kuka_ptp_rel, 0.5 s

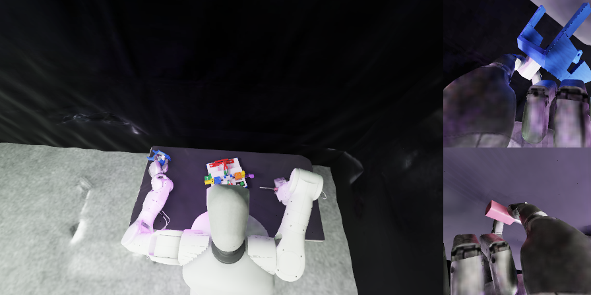R joints 123 -14 -97 102 -38 -40 -12, 431 -313 48, 0 -6 -100, -98 21 -1, 16, tips -37 -83 196, -34 -105 195, -18 -75 99, 1 -78 91, 19 -87 80. L joints 17 -47 71 81 -96 -35 -27, 554 442 124, 86 -16 -48, 26 96 15, 18, tips -41 82 195, -40 109 195, -17 75 101, 3 76 93, 21 82 84. Camera -86 36 1324, 53 2 -85, 8 -100 2

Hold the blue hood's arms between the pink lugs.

R: GRIP(9.4)
L: PTP_REL {A1 -0.65, A2 -1.84, A3 -0.18, A4 5.28, A5 -0.23, A6 2.03, A7 -3.28}
L: GRIP(10.0)
